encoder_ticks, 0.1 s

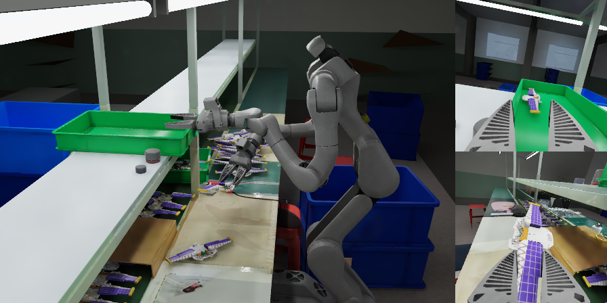R joints -73 -29 -8 -122 1 -12 53, 366 37 226, 30 87 -40, 95 -29 9, 50. L joints 56 9 29 -144 -20 42 42, 590 72 503, 100 -3 -7, -2 -99 16, 72. Camera 104 1778 1013, 14 -93 -34, -99 -15 0
1214,1714,1956,665,2065,1907,2649,50,2683,2151,2372,412,1815,2520,2522,72

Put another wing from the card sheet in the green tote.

1178,1718,1996,601,2089,1881,2641,8,2762,2201,2384,358,1839,2461,2520,74
